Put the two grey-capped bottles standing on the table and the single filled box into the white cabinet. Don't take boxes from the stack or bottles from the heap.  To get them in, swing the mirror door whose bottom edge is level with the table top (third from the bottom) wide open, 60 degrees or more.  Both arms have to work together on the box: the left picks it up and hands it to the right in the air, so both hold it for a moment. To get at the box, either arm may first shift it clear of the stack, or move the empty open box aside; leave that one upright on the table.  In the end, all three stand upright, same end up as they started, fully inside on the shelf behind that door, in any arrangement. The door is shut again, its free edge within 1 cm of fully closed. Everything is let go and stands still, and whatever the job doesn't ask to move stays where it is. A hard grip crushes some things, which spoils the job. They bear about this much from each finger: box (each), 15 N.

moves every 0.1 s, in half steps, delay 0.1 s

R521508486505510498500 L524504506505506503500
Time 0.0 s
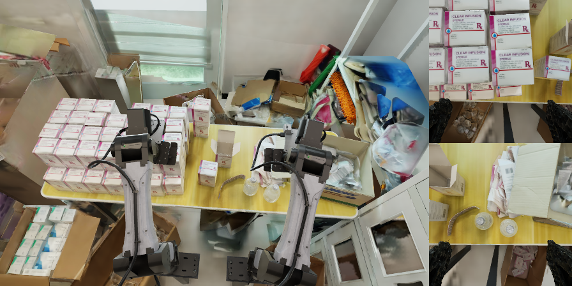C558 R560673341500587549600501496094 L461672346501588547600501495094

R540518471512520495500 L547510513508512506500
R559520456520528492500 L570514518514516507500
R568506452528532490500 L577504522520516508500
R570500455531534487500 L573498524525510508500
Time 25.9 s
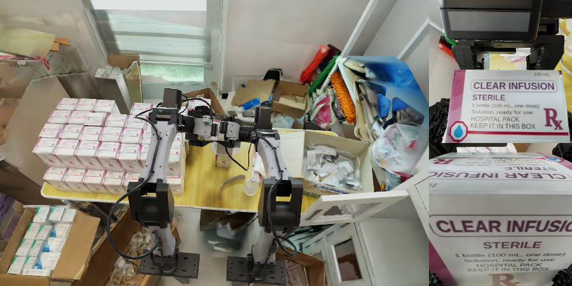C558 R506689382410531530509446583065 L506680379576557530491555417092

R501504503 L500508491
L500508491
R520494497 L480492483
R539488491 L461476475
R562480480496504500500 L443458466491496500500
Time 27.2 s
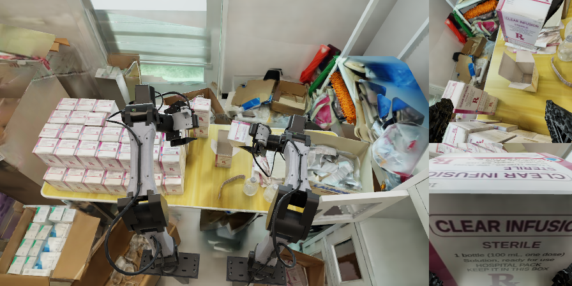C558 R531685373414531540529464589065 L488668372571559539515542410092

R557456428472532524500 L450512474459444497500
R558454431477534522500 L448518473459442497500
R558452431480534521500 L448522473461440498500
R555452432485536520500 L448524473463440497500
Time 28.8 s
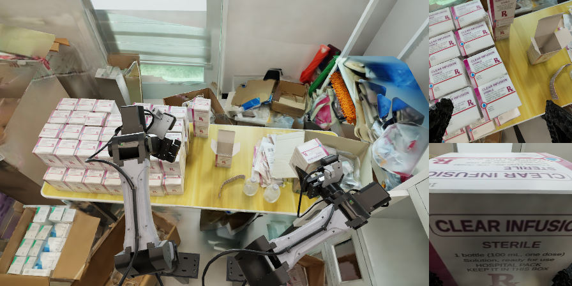C558 R577666337468522592594491534065 L467669354521579558593502464092

R549462440507540504500 L461526457470444505500
R553466442507540504500 L464522461475452505500
R551470441507540504500 L466514465478458507500
R549470440508540502500 L473506475485470508500
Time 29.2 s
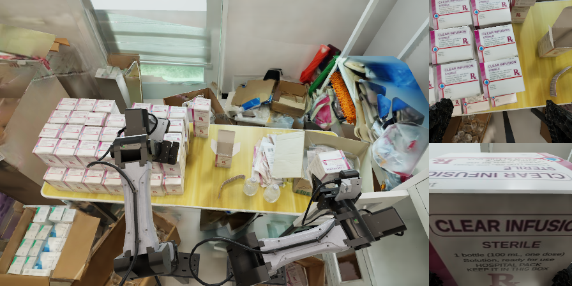C558 R588663327491519598599495510065 L464672349509585551599498485092

R550470438507540499500 L479500485491480509500
R550476438507538499500 L482496491495486509500
R553480437506538501500 L485496494498490508500
R553484437504536500500 L486494497498492508500
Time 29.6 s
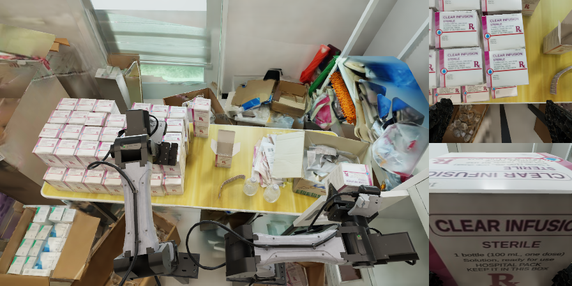C558 R598660316513517598599499487065 L462673347506588548600497492092

R551488436505534498500 L488494498498494508500
R550496438505532498500 L489494499499494506500
R553504437504532500500 L493498501499496506500
R555512441503530499500 L495504502
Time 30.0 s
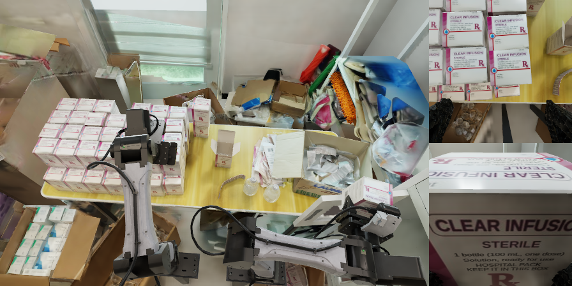C558 R607661305532515594594503467065 L461672346502588548600500495092

R557518442501528498500 L497504501
R560530445499526497500
R563540447496526498500
R561550455491526495500
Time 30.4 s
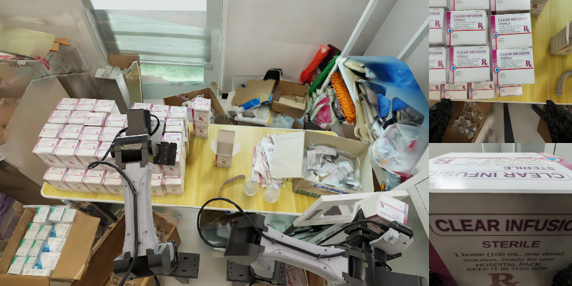C558 R615666297543514589589508455065 L461672346500588548600502496092

R562554458488526494500
R564560463485528490500
R566562464481528488500
R567562470480530485500
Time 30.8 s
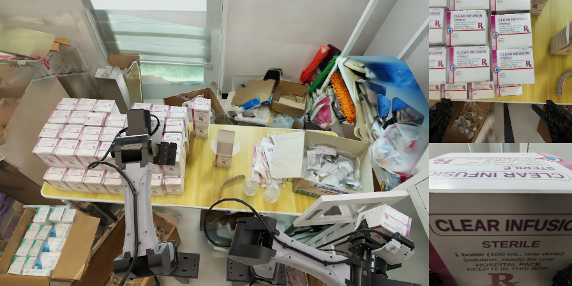C558 R622678293550517585585511448065 L461672346500588548600502496092

R569558475480530483500
R570556478481532481500
R572552483481530481500
R579544482483532480500
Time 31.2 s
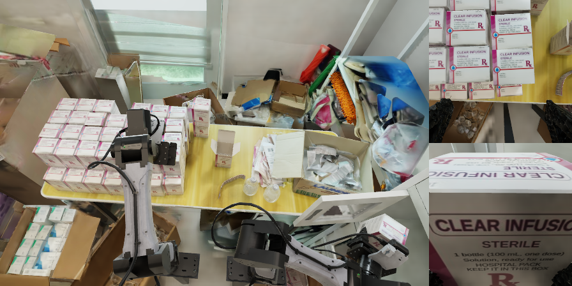C558 R629692290558523578579509439065 L461672346500588548600502496092

R584540480486534479500
R587534480489538478500
R590528479490538477500
R595516477491540473500
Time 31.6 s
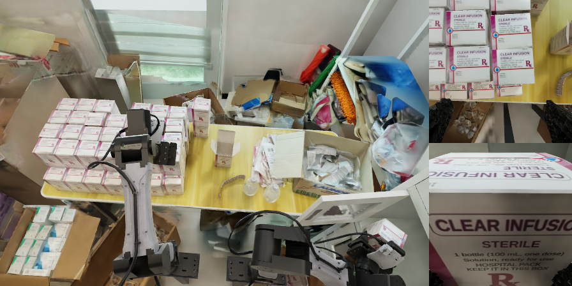C558 R637705291565528571572508431065 L461672346500588548600502496092

R600508475492540471500
R603502474496542469500
R603494474498544465500
R606484474500544460500
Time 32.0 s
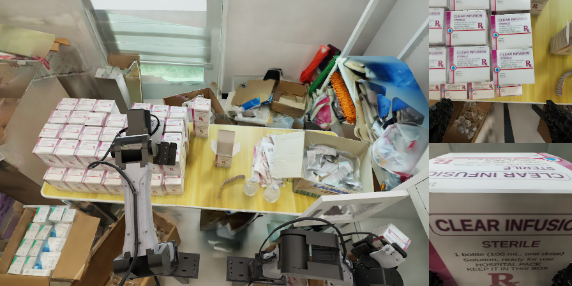C558 R648717290573530562563507423065 L461672346500588548600502496092

R609472473501546455500
R616460472502546449500
R623444471502548445500
R623436471505548442500
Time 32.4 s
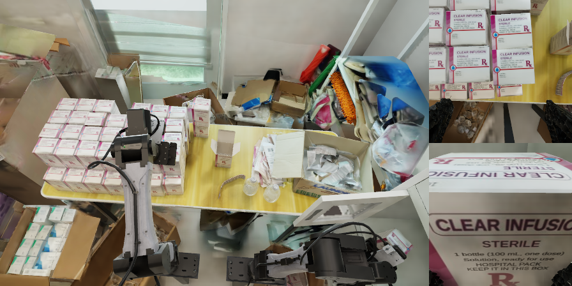C558 R660729290581528551552505415065 L461672346500588548600502496092

R617436470507550443500
R610444469508548450500
R604448468509548457500
R601450466507548465500
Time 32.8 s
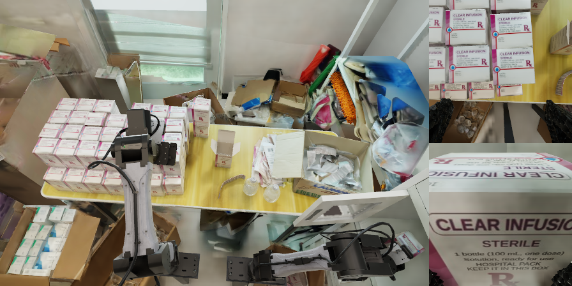C558 R674735290590520539540501408065 L461673346500588547600502496092

R598456467507546474500
R593464467505544482500
R584478467502540492500
R563486469502536496500
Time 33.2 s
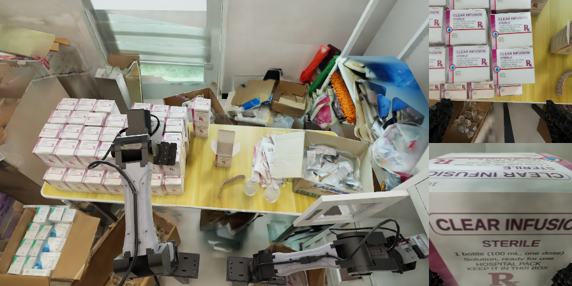C558 R688736289595515526527499404065 L461673346500588547600502496092

R550496472500532500500
R542500475500528500500
R541498476501526498500
R532484478501522494500
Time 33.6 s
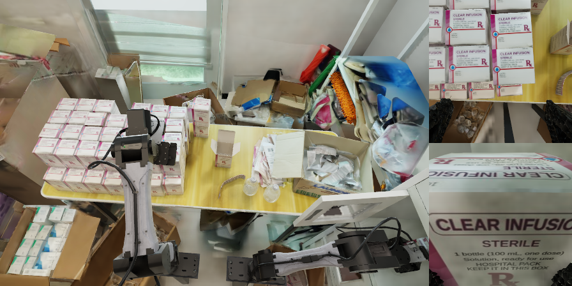C558 R694741288596522519520499402065 L461673346500588547600502496092

R526478480500520491500
R522482480501520489500
R521488481501520489500
R519490481501518489500
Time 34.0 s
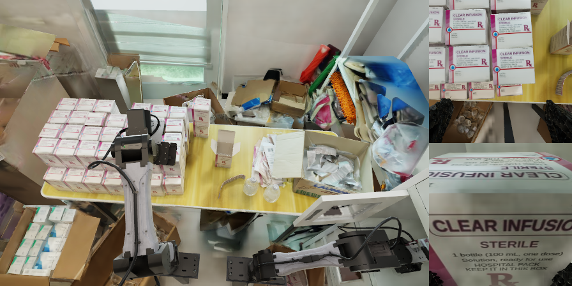C558 R696743287596524517518499402065 L461673346500588547600502496092

R516494481500518491500
R513500480500518491500
R512504481502518492500
R510502480501518494500
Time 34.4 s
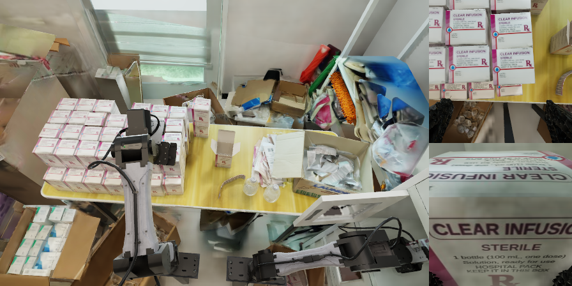C558 R697743288596523516517499401065 L461673346500588547600502496092

R510502480501516494500
R507502481500516496500
R507502481500516496500
R508502480500516496500
R507502481500516496500
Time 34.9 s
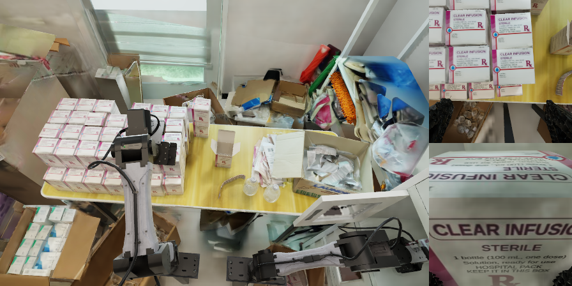C558 R697743287596522516517499401065 L461673346500588547600502496092

R507502481500516496500
R505502482501514498500
R502502483500510500500
R501502485500508500500
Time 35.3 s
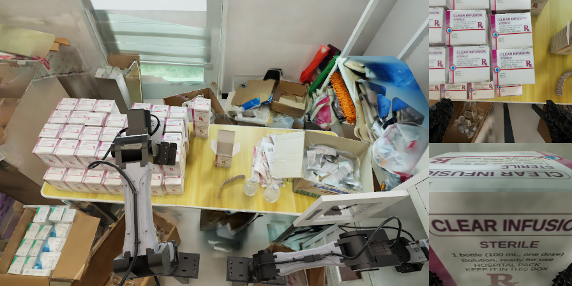C558 R698743287597519512513499401065 L461673346500588547600502496092

R499502488
R499502493
R500502496
hold
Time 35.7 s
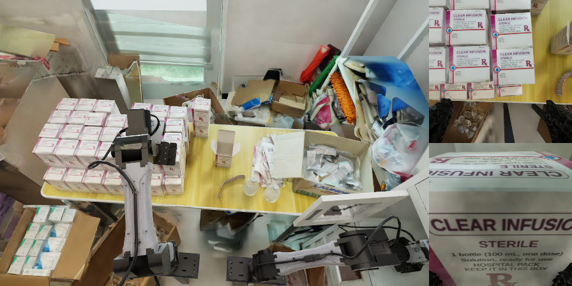C558 R698743286598519510511499401065 L461673346500588547600502496092

hold
R499502497499500502524
R499502497499500502524
R499498502500498500513
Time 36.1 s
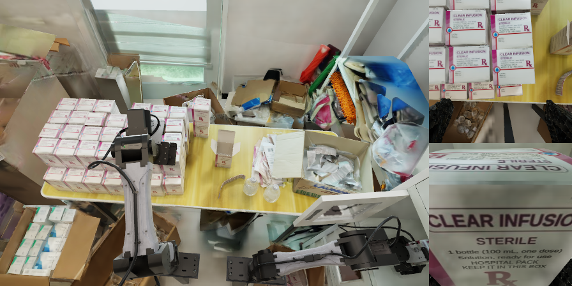C558 R698744286598520509509499400082 L461673346500588547600502496092

R501490503
R501488503
R501488503
R479478501
R458470499
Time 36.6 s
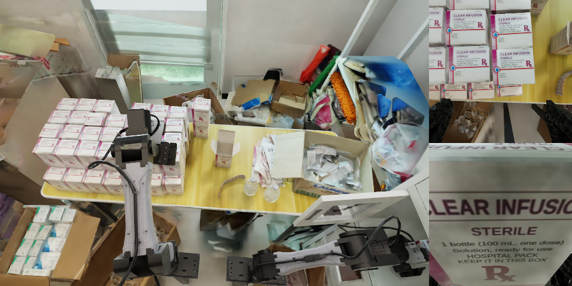C558 R697745286597521509509499400088 L461673346500588547600502496092

R435454496
R430426496499498493500
R429414497500496491500
R433402499499496488500
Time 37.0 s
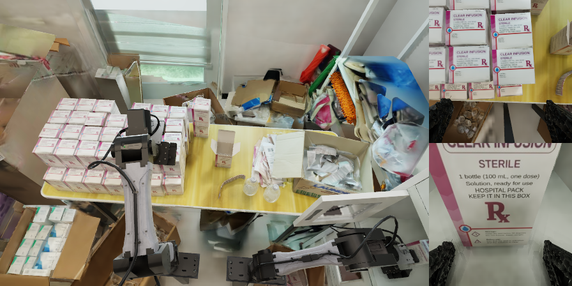C558 R686748284595529508509499400088 L461673346500588547600502496092

R431402503500494491500
R428410504498494495500
R425424506497492501500
R419442508495490509500
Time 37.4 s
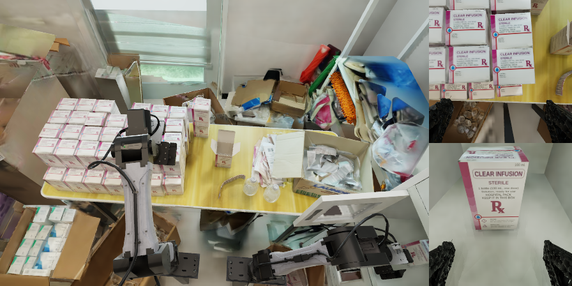C558 R673738283595530508509499400088 L461673346500588547600502496092

R416456511494488515500
R413464511494488520500
R409470514493486523495
R407478515492484525495
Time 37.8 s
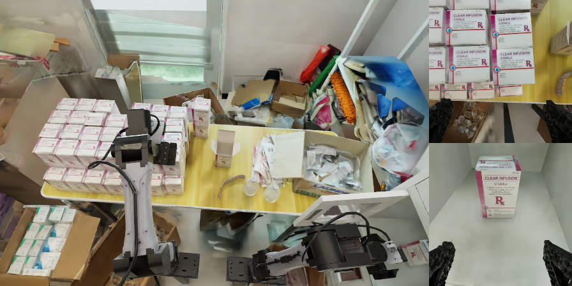C558 R661731283593536510511499401087 L461673346500588547600502496092

R402486515491484527495
R398494515490484528495
R396500514490482528495
R394502513490482528495
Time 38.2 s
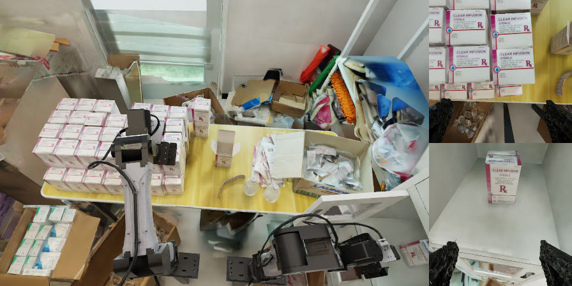C558 R648725282589545512515497401080 L461673346500588547600502496092

R393508515490480528495
R391510516488480528495
R387514518488478528495
R386516520488478528495
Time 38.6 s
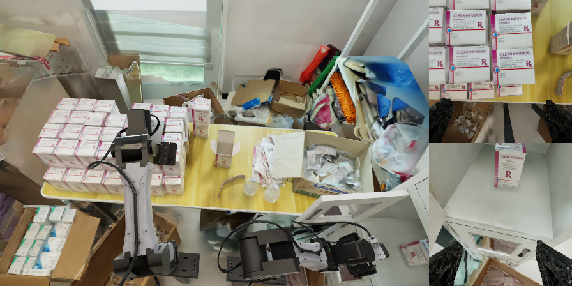C558 R635721282584553514520494402073 L461673346500588547600502496092

R386518520486476527495
R384520519486476527495
R383522518486476527495
R382522520486474527500
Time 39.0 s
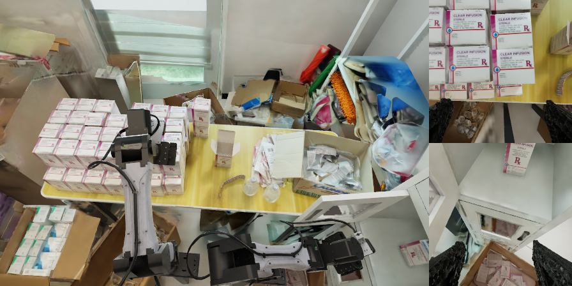C558 R621718283579559517527491404066 L461673346500588547600502496092

R381524522487474525500
R383520523488472523500
R388514525493472519500
R391508527494472515500
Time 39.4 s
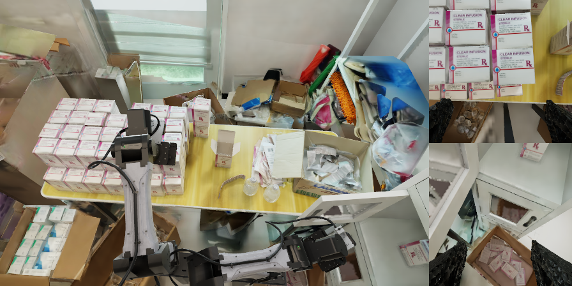C558 R605718286573565522538489408065 L461673346500588547600502496092

R396500536500468513500
R400494541505466512500
R407490544512466511500
R411486551517466511500
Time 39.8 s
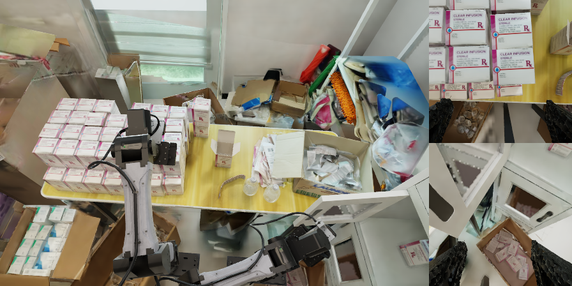C558 R591718292565568533553490416065 L461673346500588547600502496092

R414488562520462513500
R420486567520460513500
R431486568520464510500
R441486571520466508500
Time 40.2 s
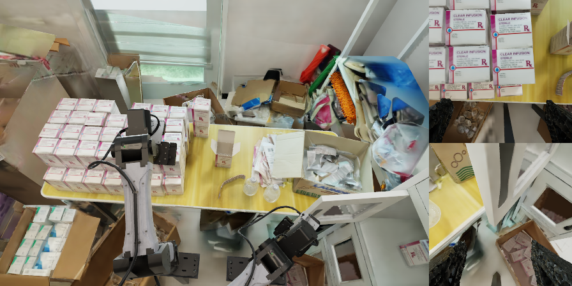C558 R579718302551569552572500430065 L461673346500588547600502496092

R453486573519470503500
R470486577519474498500
R481492585516478490500
R489492582515484488500
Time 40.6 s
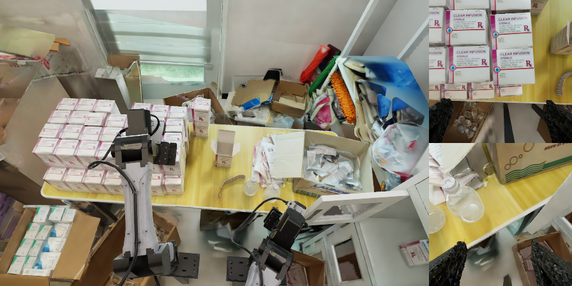C558 R569718314534568565586506449065 L461673346500588547600502496092

R500486565518492487500
R506478557522498484500
R507476553522498484500
R501480550519496485500
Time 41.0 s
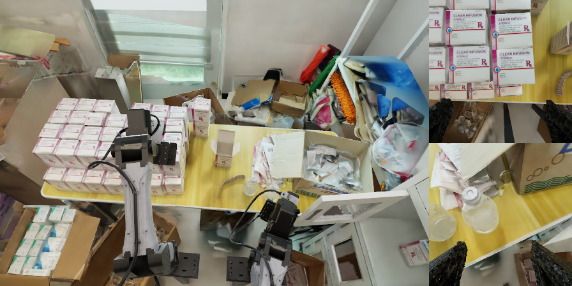C558 R567720323531565570590504456065 L461673346500588547600502496092

R504482536515498488500
R504482531516500490500
R503482529514500489500
R499486529514498491500
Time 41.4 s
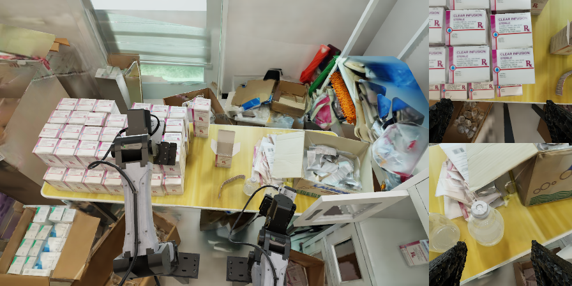C558 R567719328532561573591502458065 L461673346500588547600502496092

R499488524512498490500
R499488524514500491500
R499488524514500491500
R500488522513500493500
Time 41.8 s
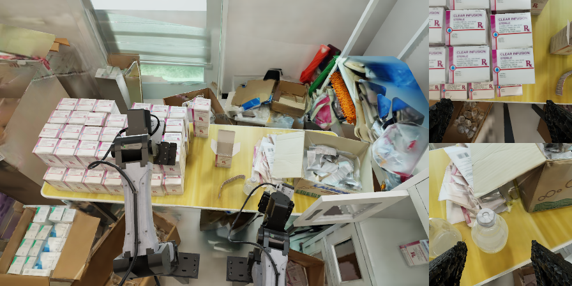C558 R566719331533559574592500460065 L461673346500588547600502496092

R502486517512502495500
R503484513512502495500
R500486509509500496500
R499488506508500497500
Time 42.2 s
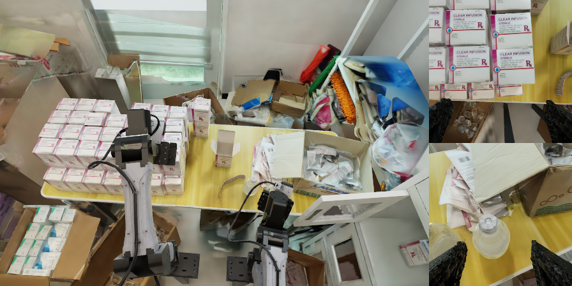C558 R566719333534557575592499460065 L461673346500588547600502496092

R499490506508500497500
R499490506508500497500
R500492504506500496500
R499492502
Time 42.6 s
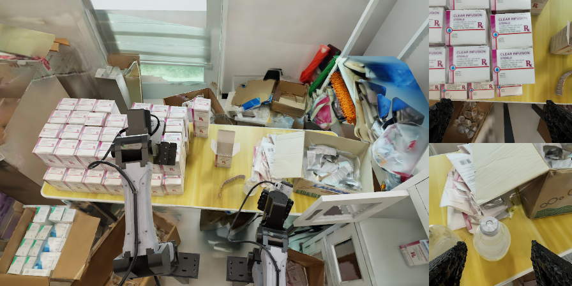C558 R566719333534556576592499460065 L461673346500588547600502496092

R500492500
hold
hold
hold
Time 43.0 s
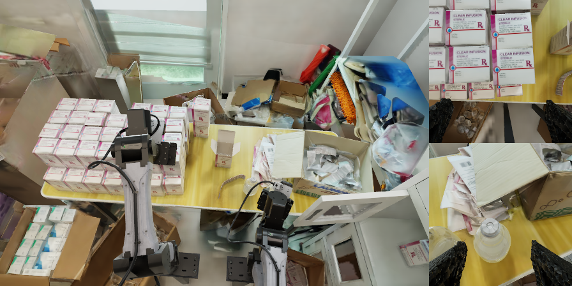C558 R566718333535554576592498460065 L461673346500588547600502496092

hold
hold
R498514517499496502500
R499522529
R498520530500494500500
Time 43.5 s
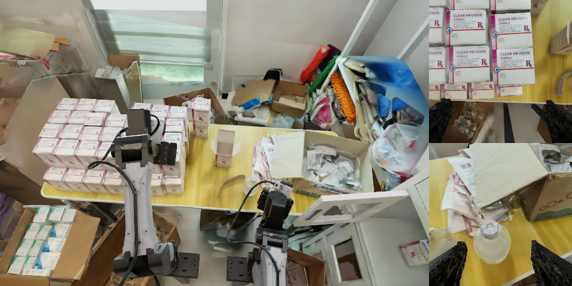C558 R566718334535554577592498460065 L461673346500588547600502496092

R497518532502494501500
R499508533506492501500
R499506533506492501500
R497508528504492502500
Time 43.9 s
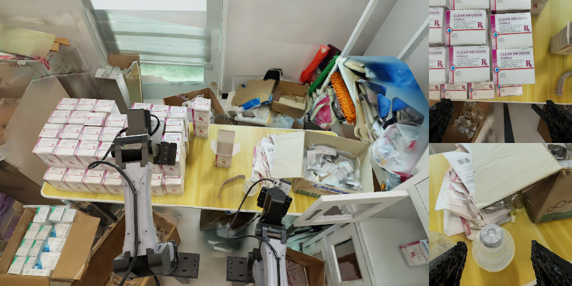C558 R567723338535555576592498460065 L461673346500588547600502496092

R496502521504492500500
R499502520503494499500
R500506518500494500500
R502508519
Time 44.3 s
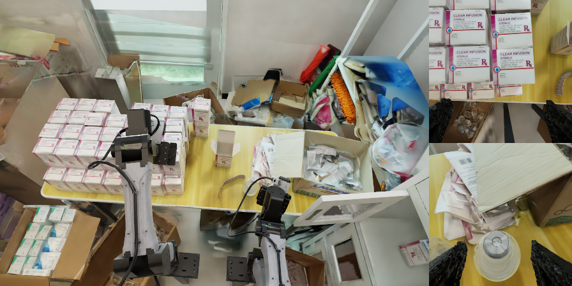C558 R567724340534554577592499461065 L461673346500588547600502496092

R502508519500494500500
R502504514
R502502510
R501498507
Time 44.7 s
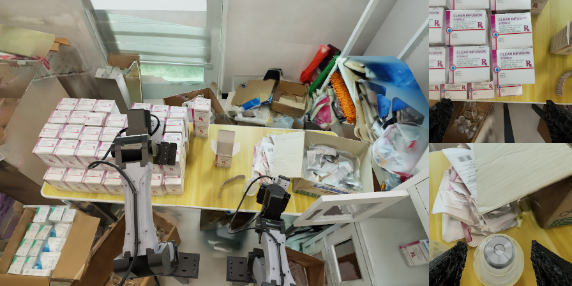C558 R567726342533555576592498461065 L461673346500588547600502496092

R500502504
R501504503
R499506502
R499506502
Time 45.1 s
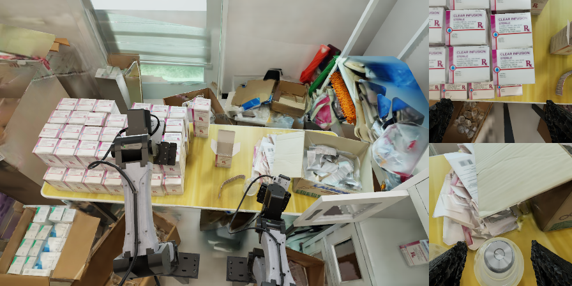C558 R568725343533554577592499461065 L461673346500588547600502496092

R496502503
hold
hold
hold
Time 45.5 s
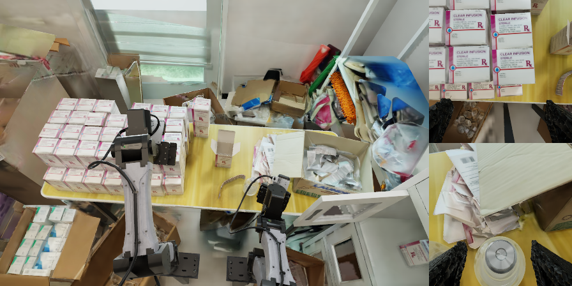C558 R567726343532555577593498463065 L461673346500588547600502496092

hold
R502498501502500501460
R502498501502500501460
R502498501500500500460
